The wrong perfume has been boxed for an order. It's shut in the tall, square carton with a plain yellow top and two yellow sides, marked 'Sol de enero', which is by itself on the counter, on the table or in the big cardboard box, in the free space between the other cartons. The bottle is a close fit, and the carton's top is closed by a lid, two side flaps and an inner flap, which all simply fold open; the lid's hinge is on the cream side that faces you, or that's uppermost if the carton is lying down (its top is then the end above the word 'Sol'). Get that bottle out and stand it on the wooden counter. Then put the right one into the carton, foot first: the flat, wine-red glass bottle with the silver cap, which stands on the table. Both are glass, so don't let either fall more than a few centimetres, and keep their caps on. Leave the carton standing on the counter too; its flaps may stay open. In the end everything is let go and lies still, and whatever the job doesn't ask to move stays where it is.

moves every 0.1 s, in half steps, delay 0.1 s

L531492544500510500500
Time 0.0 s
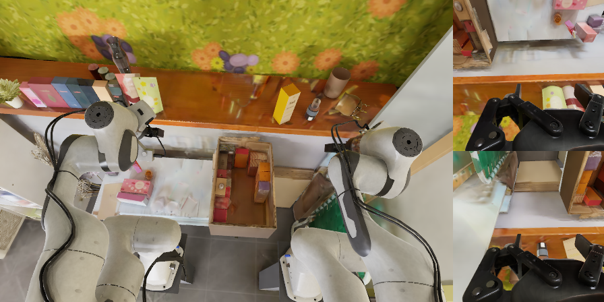C559 R608695366503589546400499509088e578650220 L429694383502589545400498509088e428647235

L561484588500520500500
L593476628500530498500
L617470653498536498500
L630470661494538499500
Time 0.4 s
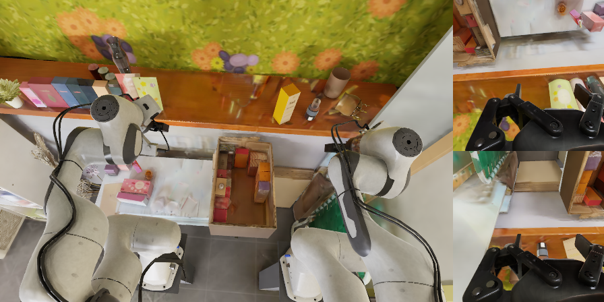C559 R608695366503589546400499509088e578650220 L438692394507588547402498519088e425640244

L636470660494538499500
L645468651496538499500
L650466642496538499500
L658466627498538498500
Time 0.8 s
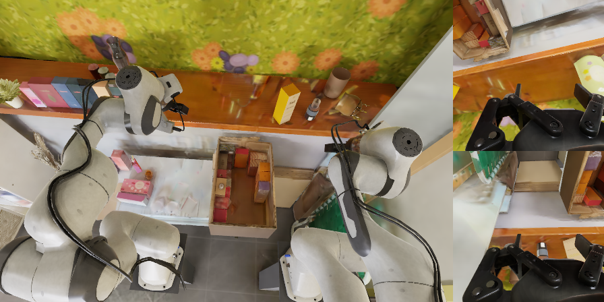C559 R608695366503589546400499509088e578650220 L455689411514589544406498534088e424628264

L663464618498538498500
L669462605500538498500
L675462594500536498500
L681464579500536500500
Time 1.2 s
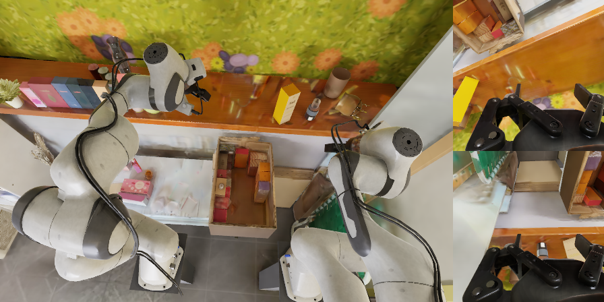C559 R608695366503589546400499509088e578650220 L480685427523589540415499552088e429623287

L684464568498536500500
L687464552498538500500
L688464542496538499500
L688464529496536499500
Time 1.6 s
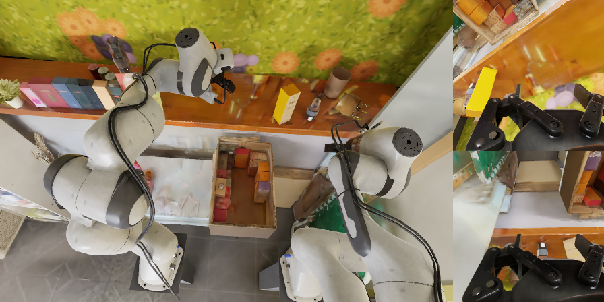C559 R608695366503589546400499509088e578650220 L503682434529588537423498564088e436622300

L689464521498536498500
L689464509498536498500
L690464499498536498500
L689466491498536498500
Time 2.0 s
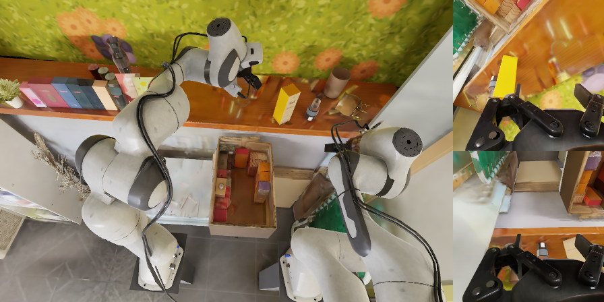C559 R608695366503589546400499509088e578650220 L533677435535588531437498578088e447625313

L690470487498534498500
L659496495498528498500
L628522508498520498500
L587532516498514500500
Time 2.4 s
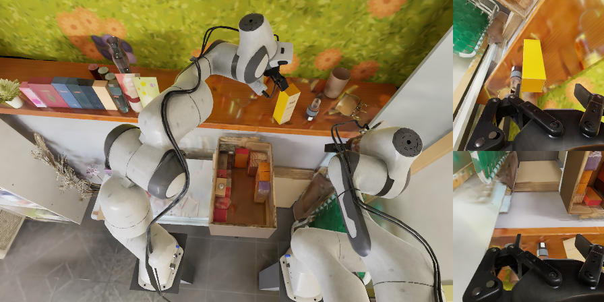C559 R608695366503589546400499509088e578650220 L555676432540588526447499585088e455629320

L559528518498510500500
L537510515500508500500
L523494509
L515486504
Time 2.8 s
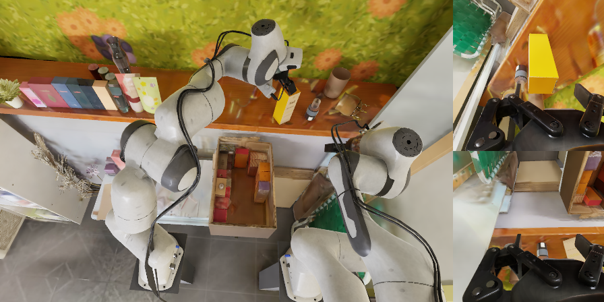C559 R608695366503589546400499509088e578650220 L563682434540589523450500587088e460633326

L512484500
L510486499
L508490497
L508496497
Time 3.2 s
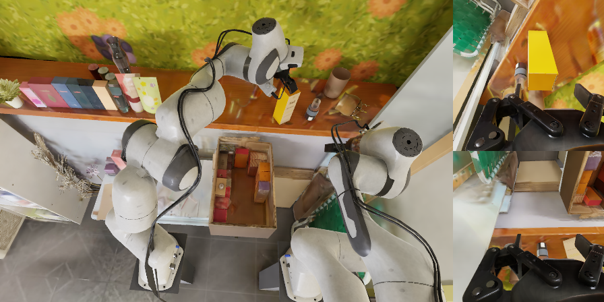C559 R608695366503589546400499509088e578650220 L564681435541588524451499587088e461634327

L505498495
L505498495
L505496495
L505496495
L505496495
L505496495
L505496495
L506498497
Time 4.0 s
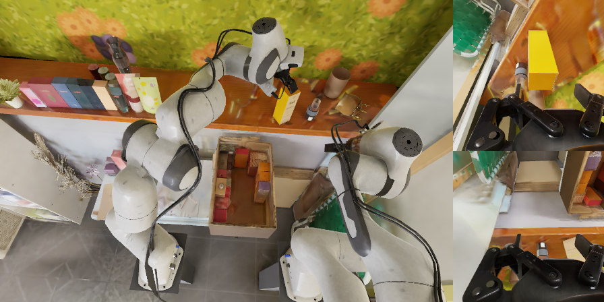C559 R608695366503589546400499509088e578650220 L565681435541588523451499587088e461634327

L504498497
L504498497
L504498497
L504498497
L504498497
L504498497
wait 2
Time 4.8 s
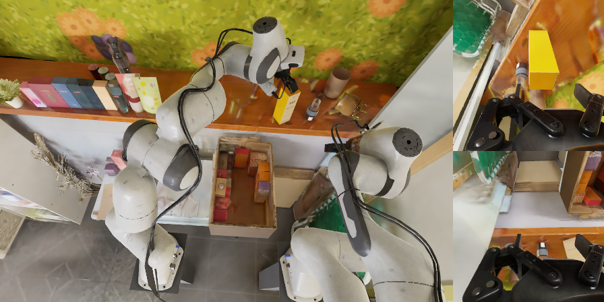C559 R608695366503589546400499509088e578650220 L565680434541588523452499588088e461634327

hold
hold
hold
hold
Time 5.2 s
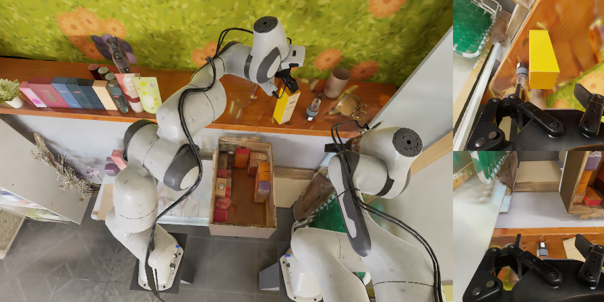C559 R608695366503589546400499509088e578650220 L565680434541588523452500588088e462634328

L515530506
L532560512500502500500
L545586520
L555600528
L549588529
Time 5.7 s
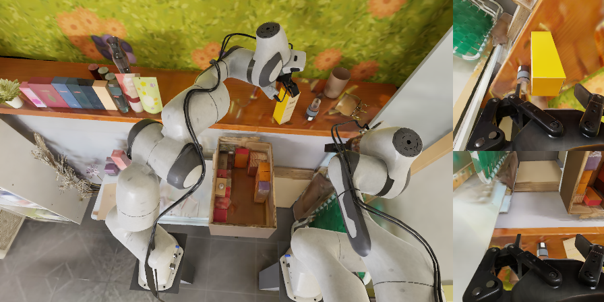C559 R608695366503589546400499509088e578650220 L569690435540589521453501588088e464637330

L539568529
R480500517502486502500 L525534523
R458500534502472502500 L512508516
R441498551503460504500 L506492511504500497460
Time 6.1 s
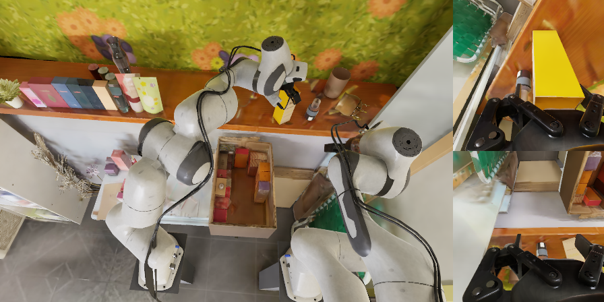C559 R606695367502589546400500505088e581649221 L574700437540589520453501588088e468641334

R430500561503454506500 L503488508504500497460
R430496563503452506500 L503492508504500497460
R430492563503452506500 L501496506504500499460
R432490560503452506500 L501500504502500500460
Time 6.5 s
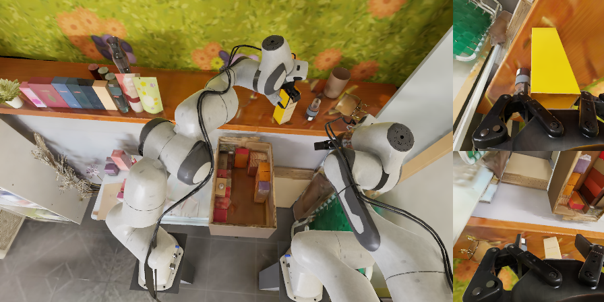C559 R595696374490588547402498483088e590645225 L574699438541589521453501588061e468641334

R432488558503450504500 L501500504502500500460
R431488554503450504500 L494468499502500498460
R429488551503450504500 L489436494503502495460
R428488549503452506500 L456418462504516485490
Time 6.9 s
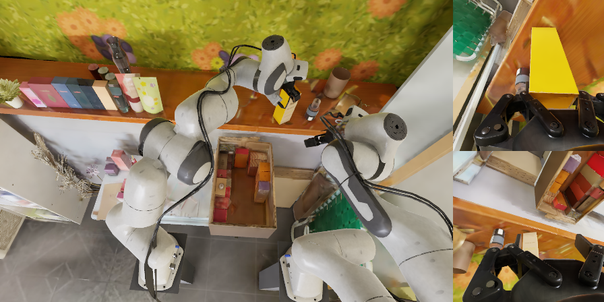C559 R586696380479587545407497462088e599641231 L574698438541589521454501589061e467640334

R428488545505452505500 L423404430503528475490
R427488543505452505500 L401428415503540467490
R429488539505452503500 L384458412505544463490
R428488535505452503500 L384490410506546461490
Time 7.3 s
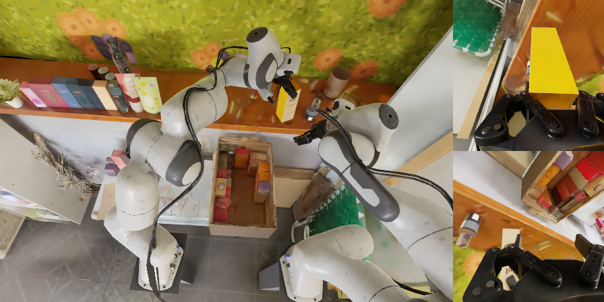C559 R573696385466585539421496439088e608637240 L568687431558581510472508596061e459634328

R428486533505452503500 L390512411506544461490
R427486529505450503500 L391518403506544461490
R429488526505450503500 L390514395506544461490
R430488522503450504500 L382506386506546461490
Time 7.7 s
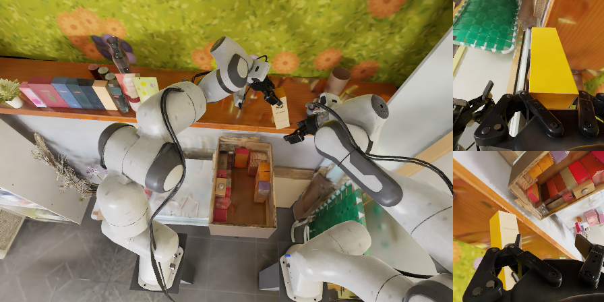C559 R562695388456584533437498422088e613634249 L555690420574566493500510599061e449628321

R432488516503450504500 L375498379506544461490
R437488513501454504500 L378494384507540463490
R445488510501458504500 L387492389505534465490
R459488510500468502500 L410492408504524473490
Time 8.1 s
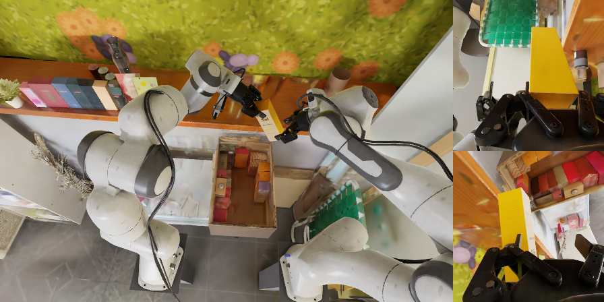C559 R552695389449583524456498410088e617632258 L540691405582551474527506596061e443625315

R469488509500474502500 L431492425501516480490
R483488509500482502500 L456490448500508488490
R491488507498488502500 L473490466501500492490
R497490507498492502500 L483490478
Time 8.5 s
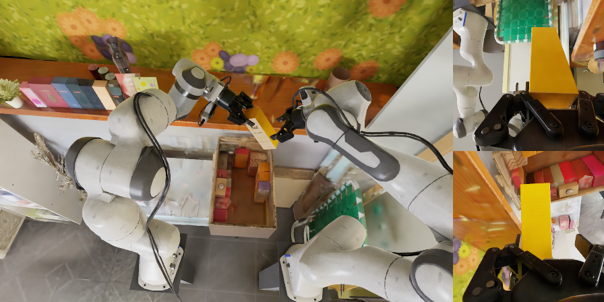C559 R548695389447582519464499407088e617630262 L533691398583545467536502593061e441624312

R499490504498494502500 L486490484
R499490504 L484490484
R499490504 L484490486
R499490504 L484492486498494500490
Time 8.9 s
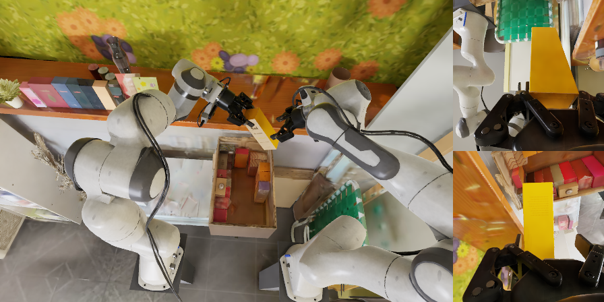C559 R548695389447582519465499406088e617630262 L533691398583545467536501593061e441624311

R499490504 L484492486498494500490
R499490504 L484492486498494500490
R499492504 L484492486498494500490
R499494504 L484492486498494500490
L484492488498494500490
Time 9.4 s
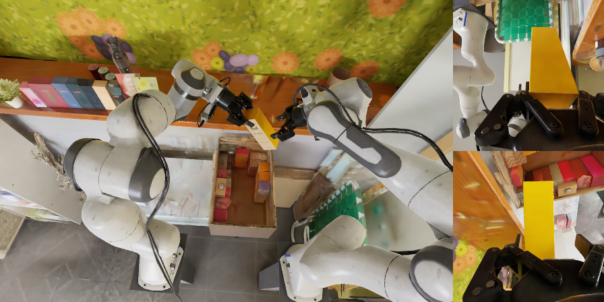C559 R548693390445582518466498406088e617630263 L533690397583545467536501593061e440624310

L489494492
L493496495
hold
L503502504
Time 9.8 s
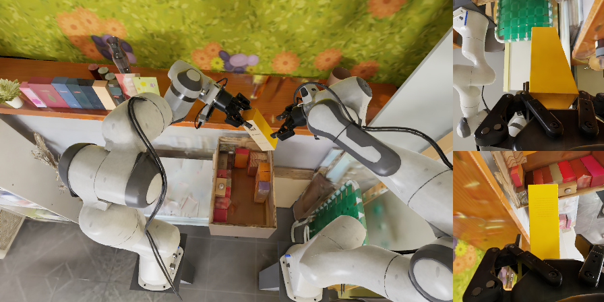C559 R548693390445582518467498406088e617630264 L531689396584544469535501594061e439623308

L505502505
L505502507
L505502507
L505502507
L505502507
L505502507
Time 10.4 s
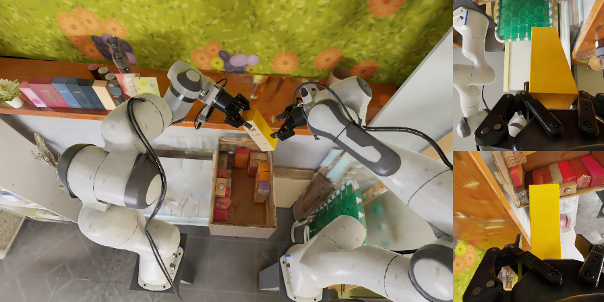C559 R548693390445582517467498406088e617630264 L531689395584544469534501594061e439623307

L505502507
R482526505502498500500 L505502507
R463550507506496499500 L505504507
R447574514506498499500 L505502507
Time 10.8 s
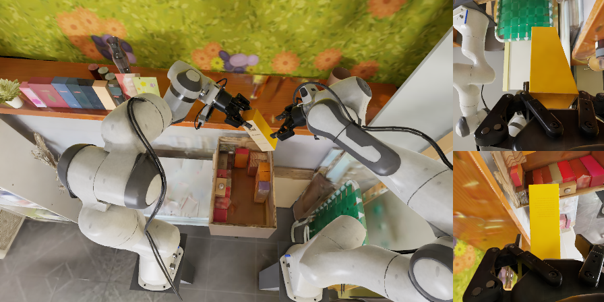C559 R547694390445582517467498405088e616629265 L531689395584544469534502594061e439623307

R440592519 L505502505
R452582517 L505502505
R466568515 L505502505
R483540510 L505502505
